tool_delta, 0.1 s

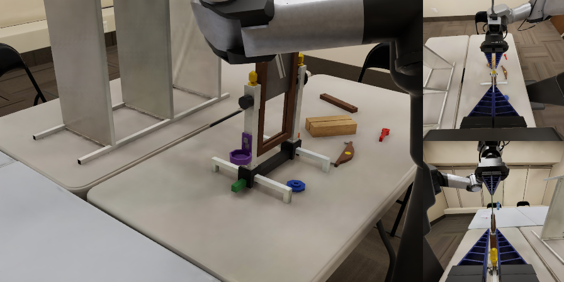R 226 284 1156, -68 -4 -73, -73 0 68, 17. L 161 207 1085, 50 67 55, 74 1 -67, 3. Camera 640, 0 45 89, 100 0 0

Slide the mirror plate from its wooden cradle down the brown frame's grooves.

R500500500500500500501 L492500507500500500497
